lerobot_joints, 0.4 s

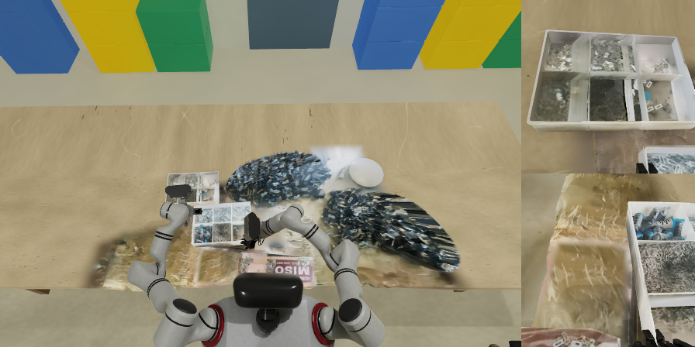R joints 61 113 -103 -71 -116 -79 136, 339 95 77, 0 58 -82, 100 6 4, 3. L joints -37 -89 88 79 139 85 -201, 479 315 72, 42 0 -91, 5 -100 3, 3. Camera -97 9 1317, 53 1 -85, 0 -100 -1
{"right_j1.pos": 60.8, "right_j2.pos": 113.1, "right_j3.pos": -102.9, "right_j4.pos": -71.4, "right_j5.pos": -116.3, "right_j6.pos": -78.8, "right_j7.pos": 135.8, "right_grip.pos": 4, "left_j1.pos": -36.6, "left_j2.pos": -89.1, "left_j3.pos": 88.2, "left_j4.pos": 79.0, "left_j5.pos": 139.3, "left_j6.pos": 85.0, "left_j7.pos": -200.5, "left_grip.pos": 5}

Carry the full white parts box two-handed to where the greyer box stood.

{"right_j1.pos": 71.7, "right_j2.pos": 118.1, "right_j3.pos": -102.6, "right_j4.pos": -58.3, "right_j5.pos": -116.6, "right_j6.pos": -73.9, "right_j7.pos": 134.6, "right_grip.pos": 0, "left_j1.pos": -32.6, "left_j2.pos": -85.1, "left_j3.pos": 84.8, "left_j4.pos": 73.7, "left_j5.pos": 135.2, "left_j6.pos": 80.9, "left_j7.pos": -192.4, "left_grip.pos": 0}
